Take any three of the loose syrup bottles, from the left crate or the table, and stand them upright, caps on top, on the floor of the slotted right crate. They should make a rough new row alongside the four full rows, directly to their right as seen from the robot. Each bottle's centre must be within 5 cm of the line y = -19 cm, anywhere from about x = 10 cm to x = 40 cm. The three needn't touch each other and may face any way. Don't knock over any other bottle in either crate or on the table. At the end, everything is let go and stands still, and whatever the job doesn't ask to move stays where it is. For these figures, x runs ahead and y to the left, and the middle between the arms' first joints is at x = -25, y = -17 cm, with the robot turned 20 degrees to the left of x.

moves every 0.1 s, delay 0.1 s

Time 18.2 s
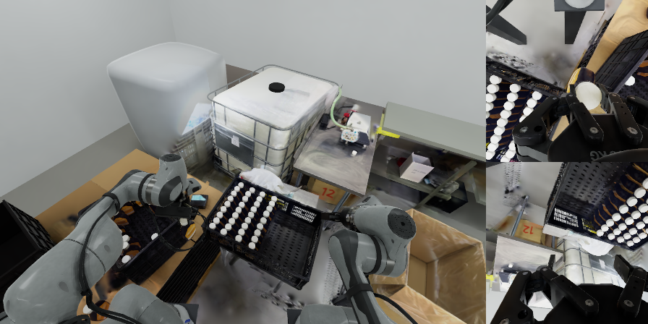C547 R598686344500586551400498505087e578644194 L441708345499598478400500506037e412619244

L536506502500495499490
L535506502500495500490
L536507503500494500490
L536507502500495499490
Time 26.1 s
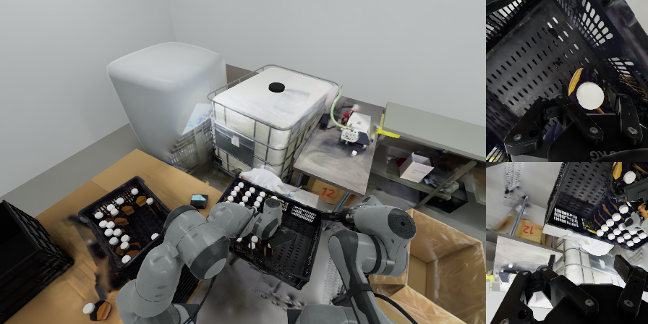C547 R598686344500586551400498505087e578644194 L544776347509598480408501462060e468637300

L485441498
L469453498
L459460497
L449465496501500501500
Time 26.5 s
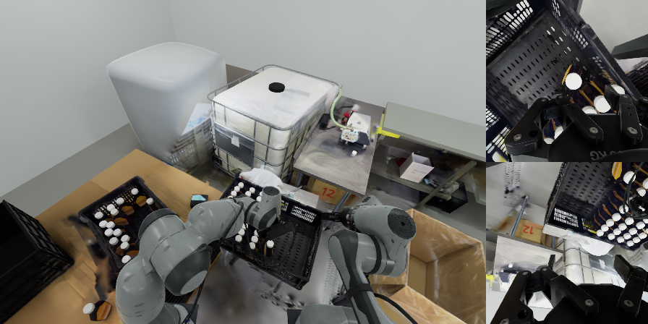C547 R598686344500586551400498505087e578644194 L537753347509598480408501462060e457626290

L449466496
L456476496
L461485498501500501500
L465490498
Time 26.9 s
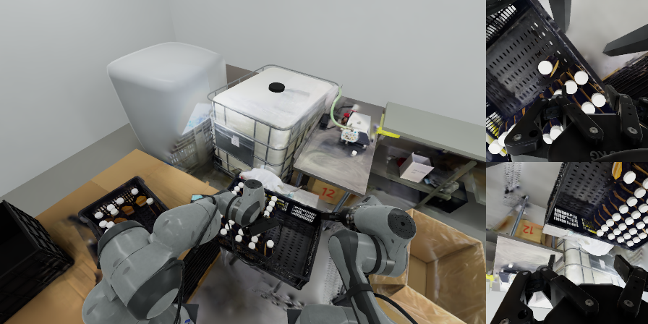C547 R598686344500586551400498505087e578644194 L518741347509598481408501462060e444619279

L475492498
L473494498501500501500
L468498498
L460498498502500501500
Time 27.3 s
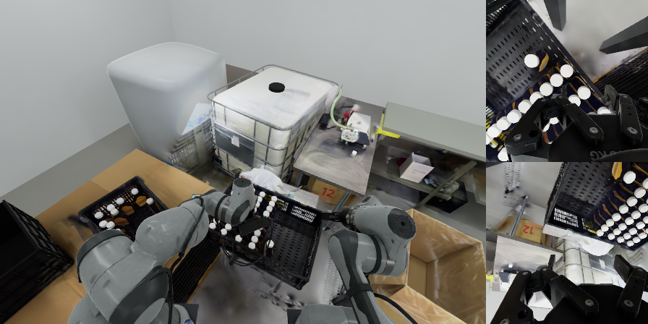C547 R598686344500586551400498505087e578644194 L507739346508598482408501462060e438617273

L460496499
L463499498
L464501498501500501500
L462500498
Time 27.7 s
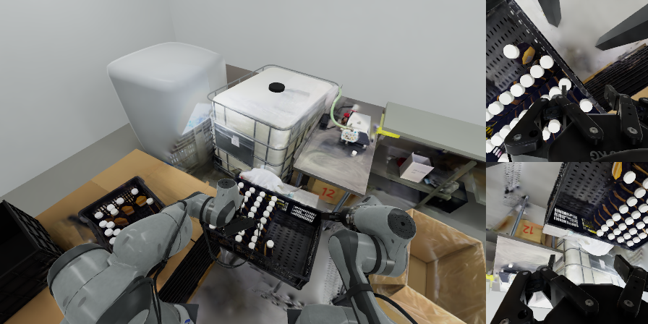C547 R598686344500586551400498505087e578644194 L491738346508598484408501461060e431616266

L462499497502500502500
L462500497
L463500498
L462499498501501501500
